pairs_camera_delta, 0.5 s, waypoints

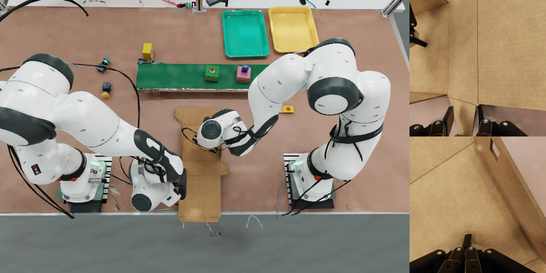R -4 51 1154, -7 20 98, 85 52 -5, 0. L -132 160 1092, 21 -15 97, -1 99 15, 36. Camera 1124, 1 -33 -95

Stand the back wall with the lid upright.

R: position x=+1 y=+2 z=+8 rotation rx=-1.1 ry=+0.2 rz=-1.0 grip=-1 | L: position x=-2 y=-27 z=-20 rotation rx=+0.2 ry=-0.5 rz=+0.6 grip=-14
